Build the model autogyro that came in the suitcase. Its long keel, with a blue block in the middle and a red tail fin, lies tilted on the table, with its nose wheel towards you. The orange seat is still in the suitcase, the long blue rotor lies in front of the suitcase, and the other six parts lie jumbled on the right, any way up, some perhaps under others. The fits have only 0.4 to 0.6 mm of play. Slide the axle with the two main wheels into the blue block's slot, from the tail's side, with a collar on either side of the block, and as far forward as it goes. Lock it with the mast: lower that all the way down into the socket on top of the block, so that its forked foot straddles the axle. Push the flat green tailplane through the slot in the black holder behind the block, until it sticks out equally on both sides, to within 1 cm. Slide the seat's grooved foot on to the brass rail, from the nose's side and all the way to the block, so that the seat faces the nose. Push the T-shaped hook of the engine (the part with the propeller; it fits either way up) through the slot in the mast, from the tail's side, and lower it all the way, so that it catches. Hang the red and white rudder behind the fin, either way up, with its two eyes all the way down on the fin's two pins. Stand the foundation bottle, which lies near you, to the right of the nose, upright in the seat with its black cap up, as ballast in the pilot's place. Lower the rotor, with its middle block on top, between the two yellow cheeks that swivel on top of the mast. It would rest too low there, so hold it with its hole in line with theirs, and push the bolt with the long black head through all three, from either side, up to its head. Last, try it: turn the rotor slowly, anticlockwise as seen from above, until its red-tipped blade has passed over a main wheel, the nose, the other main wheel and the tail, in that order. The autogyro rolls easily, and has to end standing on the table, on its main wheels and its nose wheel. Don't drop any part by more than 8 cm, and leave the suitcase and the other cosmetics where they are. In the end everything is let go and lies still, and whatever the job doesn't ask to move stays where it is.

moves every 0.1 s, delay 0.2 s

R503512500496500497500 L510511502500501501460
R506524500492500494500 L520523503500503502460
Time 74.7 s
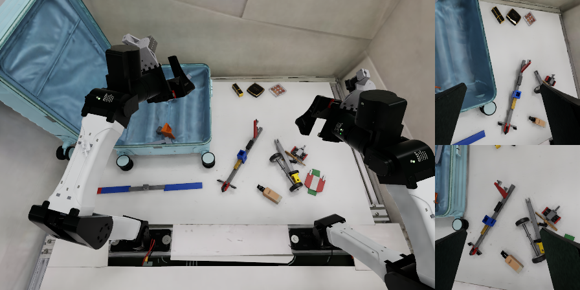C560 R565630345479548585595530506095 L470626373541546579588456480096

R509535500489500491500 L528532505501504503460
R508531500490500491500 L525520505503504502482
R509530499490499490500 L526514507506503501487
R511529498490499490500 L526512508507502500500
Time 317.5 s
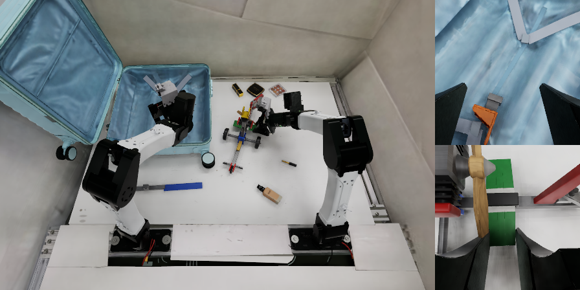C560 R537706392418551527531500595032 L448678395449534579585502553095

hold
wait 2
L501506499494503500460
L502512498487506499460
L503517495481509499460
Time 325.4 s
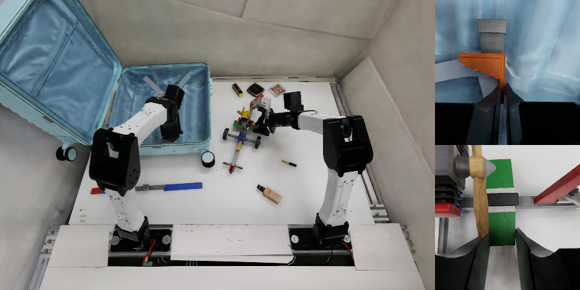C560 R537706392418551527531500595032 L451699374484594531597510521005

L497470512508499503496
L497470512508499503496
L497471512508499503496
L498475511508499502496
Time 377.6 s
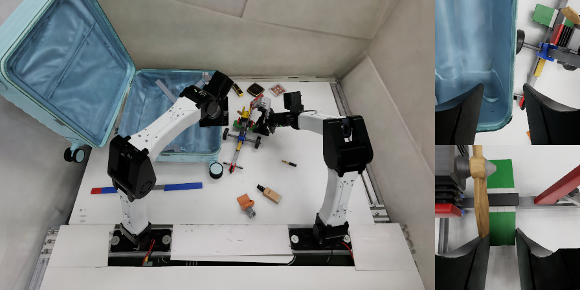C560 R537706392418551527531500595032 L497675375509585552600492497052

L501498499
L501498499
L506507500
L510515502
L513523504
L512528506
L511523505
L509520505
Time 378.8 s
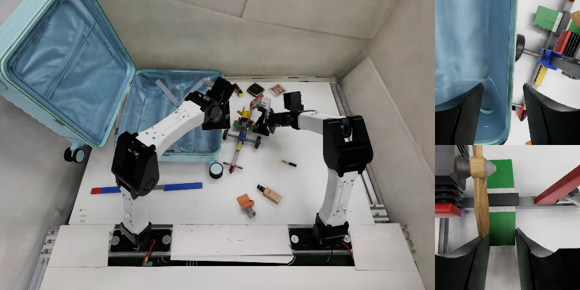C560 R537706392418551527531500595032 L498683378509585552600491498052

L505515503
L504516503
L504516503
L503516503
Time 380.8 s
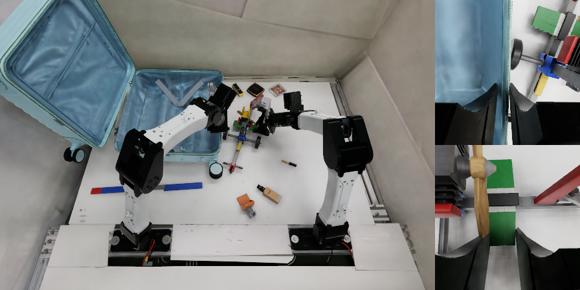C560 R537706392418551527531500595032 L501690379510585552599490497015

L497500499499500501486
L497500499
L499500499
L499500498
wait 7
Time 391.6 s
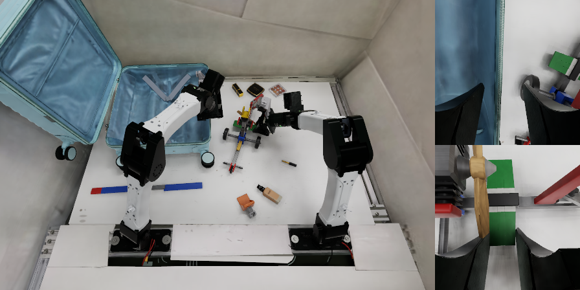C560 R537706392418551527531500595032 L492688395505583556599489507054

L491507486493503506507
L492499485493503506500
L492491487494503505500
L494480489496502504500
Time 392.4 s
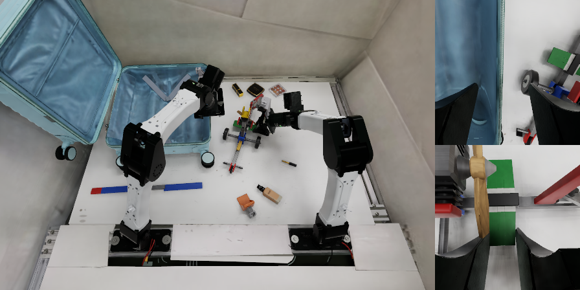C560 R537706392418551527531500595032 L491681393504584554599492506066

L496462475495500501500
L500466464494499499500
L504469456493499496500
L508475446493498492500
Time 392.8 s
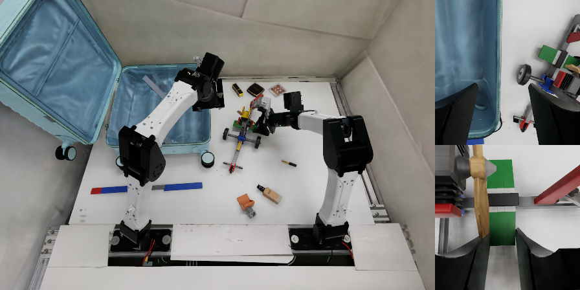C560 R537706392418551527531500595032 L490670391505584554599491506066

L511473441494497488500
L508475446496497488500
L509480447496496486500
L509489448495496486500
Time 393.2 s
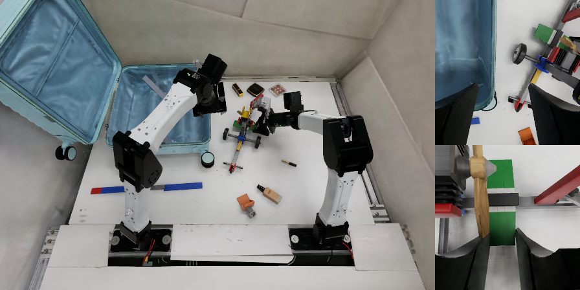C560 R537706392418551527531500595032 L493665378509586550599485508066

L509496452494496486500
L511495452495496485500
L513494453495496484500
L512494456496496485500
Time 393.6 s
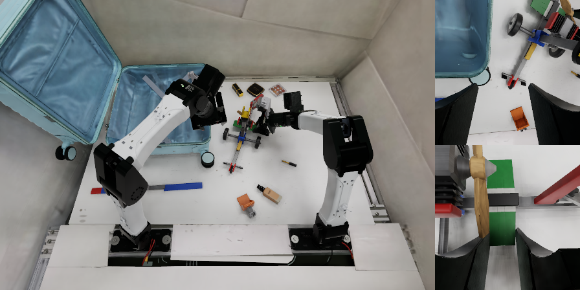C560 R537706392418551527531500595032 L494665365515588546596477513066

L515497455494497486500
L518500456492497487500
L517503460491498489500
L520507459489499491500
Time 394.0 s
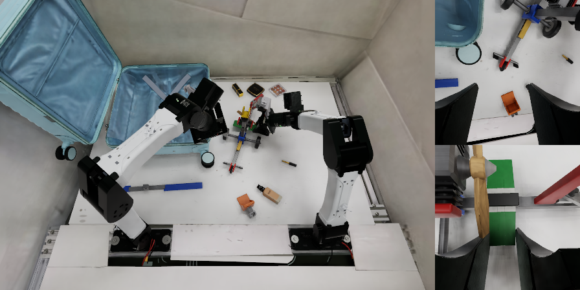C560 R537706392418551527531500595032 L497666353523588542593468517066

L522508458487499492500
L521507461488499494500
L522507457486500495500
L521510455485499497500
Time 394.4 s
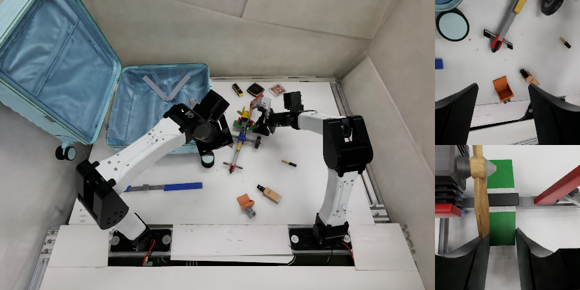C560 R537706392418551527531500595032 L504670342528590534591464521066

L517512457484499499500
L516519453482499502500
L514524452479499505500
L510524458481499506500
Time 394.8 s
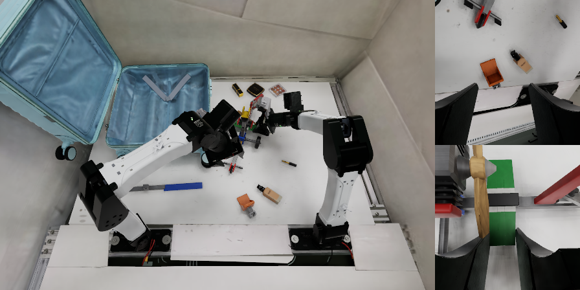C560 R537706392418551527531500595032 L511670334532591527589461523066

L510527458480498508500
L510527461480496508500
L512531463480495510500
L514534466480495512500
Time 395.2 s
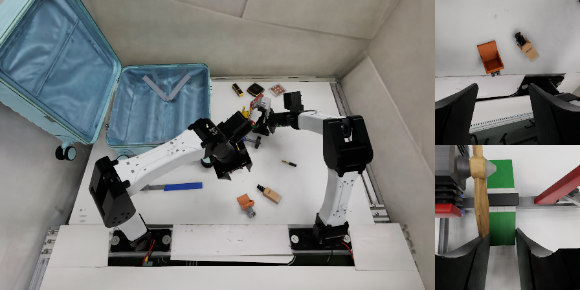C560 R537706392418551527531500595032 L517678324528595513591469529066

L512532472481495512500
L510525476484495511500
L506519479486495509500
L501509481489496507500
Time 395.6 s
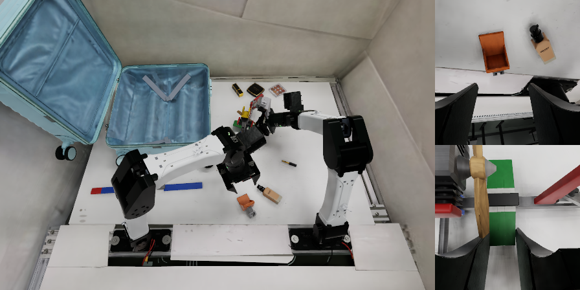C560 R537706392418551527531500595032 L522690318518598499592483536066

L500506482491497506500
L498505483491497506500
L499506483491497506500
L498507482491498507500
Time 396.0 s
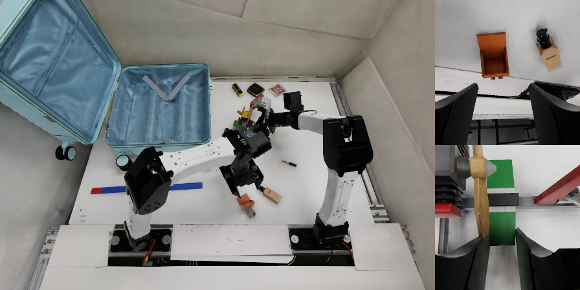C560 R537706392418551527531500595032 L524694316515599494591489540066

L497506482492498507500
L497505483492498506500
L497504483492498506500
L496503484492498506500
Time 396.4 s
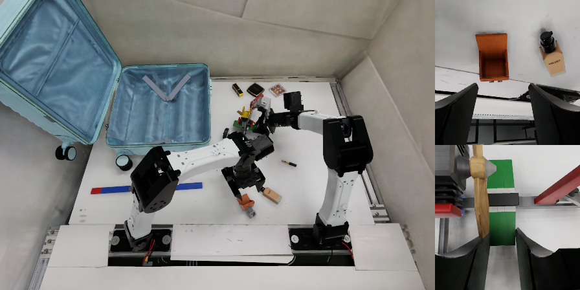C560 R537706392418551527531500595032 L526697314512599491591493542066

L496501485493499505500
L495499486494500505500
L494497487494500504500
L494497487494500504500
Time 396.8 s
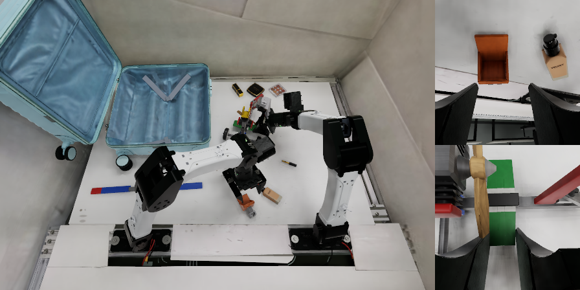C560 R537706392418551527531500595032 L526699314510599489590495543066

L493497487494500504500
L493497487495500505500
L493498488495500504500
L495499491496500503500
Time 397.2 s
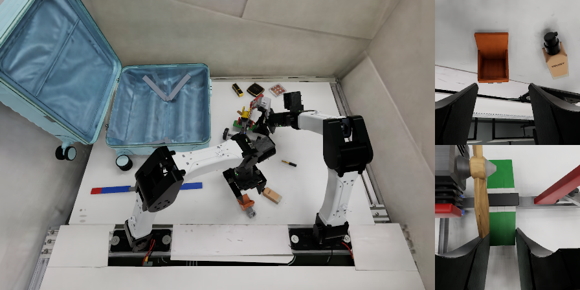C560 R537706392418551527531500595032 L526698313510599488590496543066

L495500494497499502500
L497500498
hold
hold
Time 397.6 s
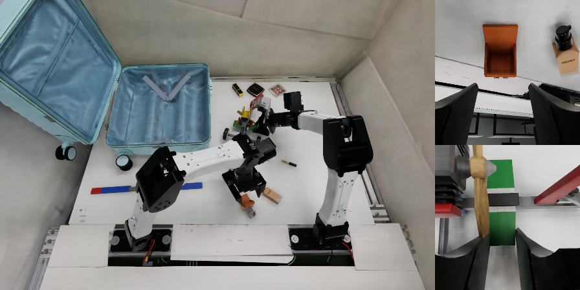C560 R537706392418551527531500595032 L525698310508598484590500543066

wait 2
L500511500501501500500
L500521500
L500526499500501500500
L500529499
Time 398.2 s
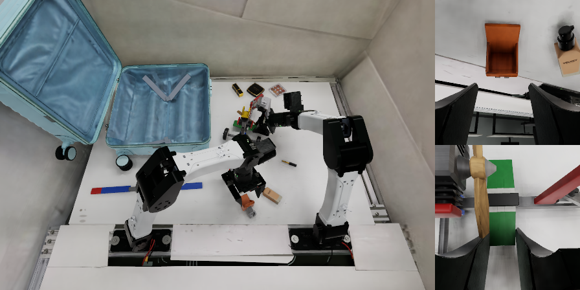C560 R537706392418551527531500595032 L525698310507598484590501543066

L502526499
L504521500
L504518500501502498500
L504514499
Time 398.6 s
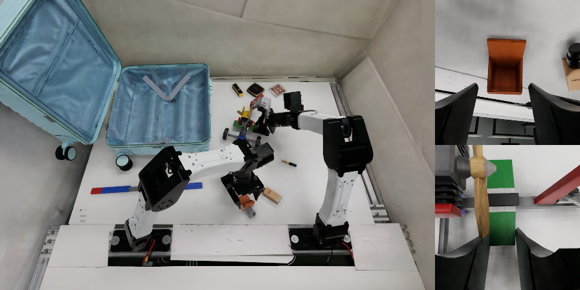C560 R537706392418551527531500595032 L524705310506598483590502543066

L503514499
L501514498
L501515497
L500516497
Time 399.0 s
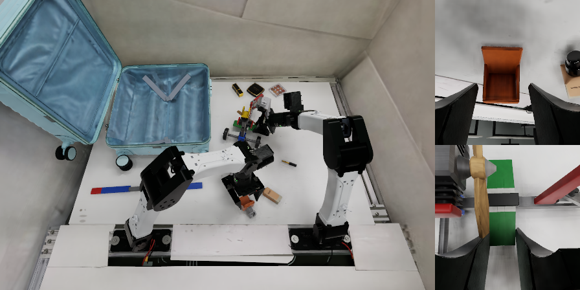C560 R537706392418551527531500595032 L525708310506598483590501543066

L501513498
L501510498
L501507498
L500506498
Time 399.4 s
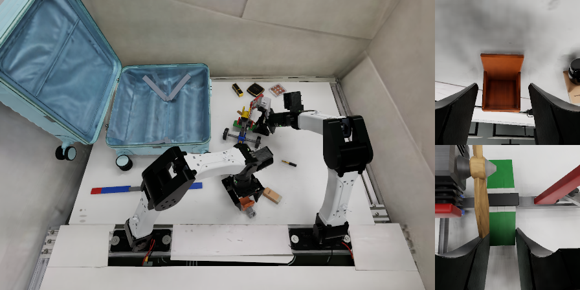C560 R537706392418551527531500595032 L525710310506598483590502543066

L500506498
L499506498
L500503499
hold
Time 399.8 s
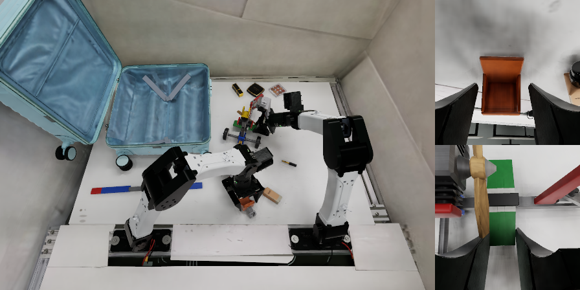C560 R537706392418551527531500595032 L525711309506598483590501543066

hold
L500500500500500499460
L500500500500500500460
L499500500500500500460
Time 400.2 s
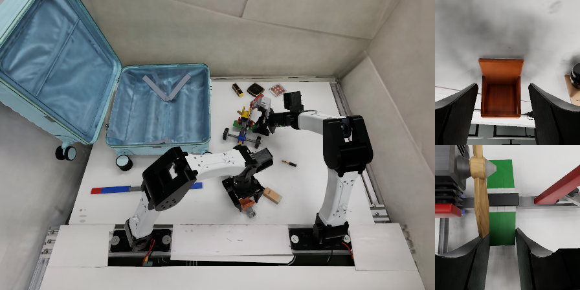C560 R537706392418551527531500595032 L525712309507598484591501542056

L499500500500500500460
L499500500500500500460
L499500500500500500460
L499494500
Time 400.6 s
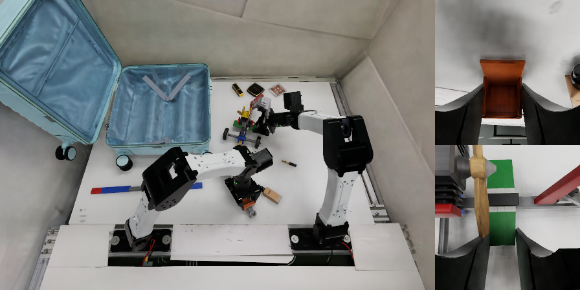C560 R537706392418551527531500595032 L525712309507598484591500542044

L499489500
L499478500
L500467500
L500454500
L503443502
L502451501
L499461500
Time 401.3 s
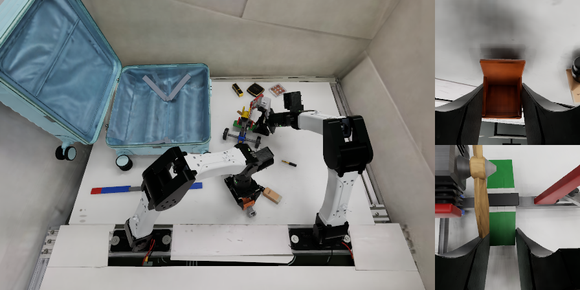C560 R537706392418551527531500595032 L525707309505598482591503542044

L496473499
L497478499
L500479500
L501479501502500497490
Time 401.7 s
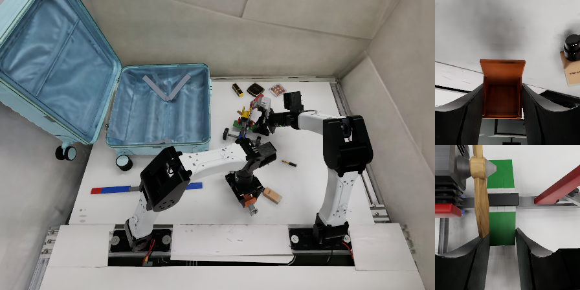C560 R537706392418551527531500595032 L525702309504598482591504542044

L502480502502500497490
L503484502502500497490
L502492501
hold
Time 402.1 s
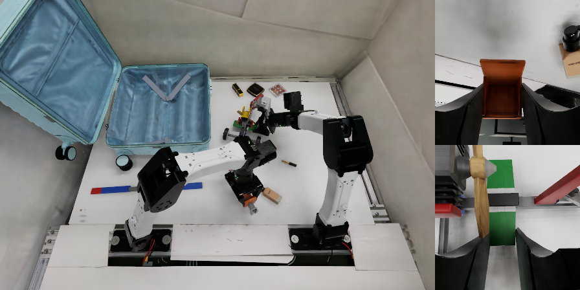C560 R537706392418551527531500595032 L525697309507598484591500542044

L499504500
L500505500
L500505500
L500504500
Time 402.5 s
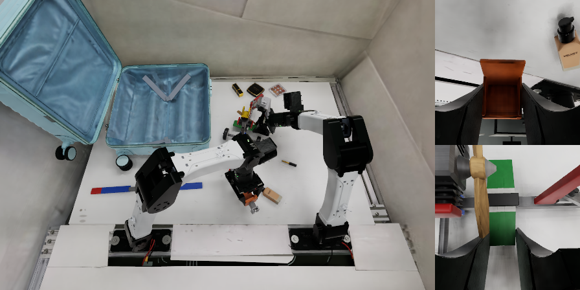C560 R537706392418551527531500595032 L525696309508598484591500542044

L500504500
L500504500
L500504501
L500504501
L500504500
L503506507505504497490
L505507514511508493490
L507508520516512491490
L508505523519514489490
L512496527522515486490
L514490530524515484490
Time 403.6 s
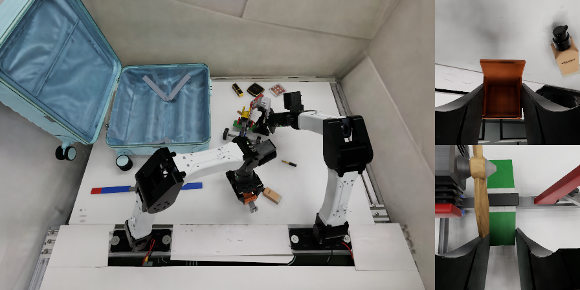C560 R537706392418551527531500595032 L525701312509599490594495534044

L515487531526514484490
L515487532527514485490
L515486534528513486490
L516484534528513487490
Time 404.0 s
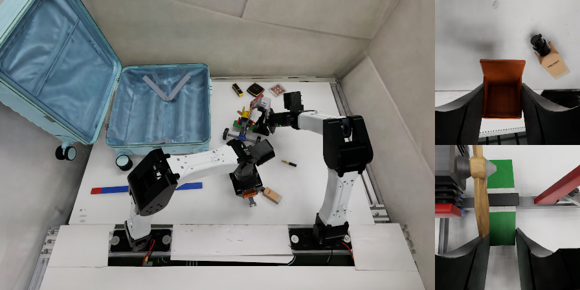C560 R537706392418551527531500595032 L527700318520598507596479519044

L516481535529512487490
L516478536530511487490
L515475536531510488490
L514473537532510488490
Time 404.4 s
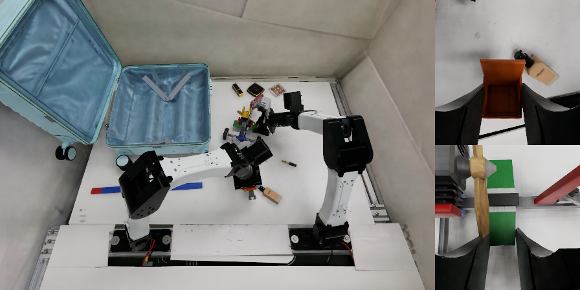C560 R537706392418551527531500595032 L529700325529593525595470502044

L514472538532509489490
L512472539533508490490
L511472540534506492490
L509472540534505492490
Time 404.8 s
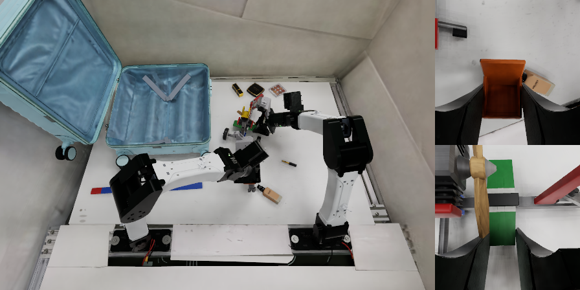C560 R537706392418551527531500595032 L530698331536585540593467486044

L506470540535504493490
L505468539535503494490
L502464539535501494490
L500461539535499494490
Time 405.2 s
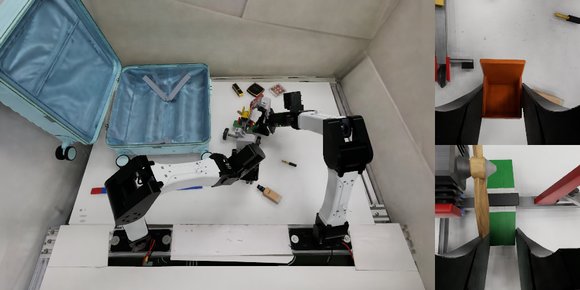C560 R537706392418551527531500595032 L529697340539571558592474470044

L496459536535498495490
L493456534535496495490
L489454532534495496490
L486452530533493495490
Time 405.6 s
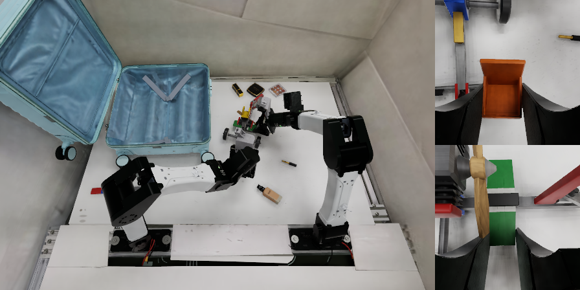C560 R537706392418551527531500595032 L526695347539555573591486462044

L484454526531492495490
L483456524529491495490
L484463521525491495490
L485469518521491494490
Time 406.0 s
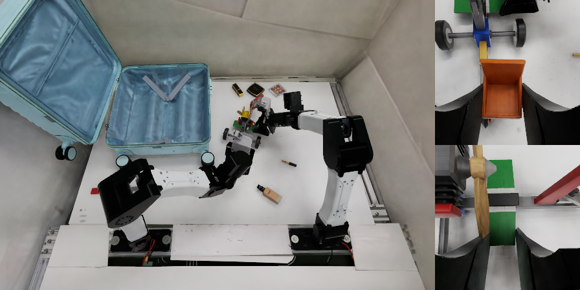C560 R537706392418551527531500595032 L521691353535538586593499462044

L490479515516493493490
L494489512512495493490
L497495510509496493490
L498501509506496494490
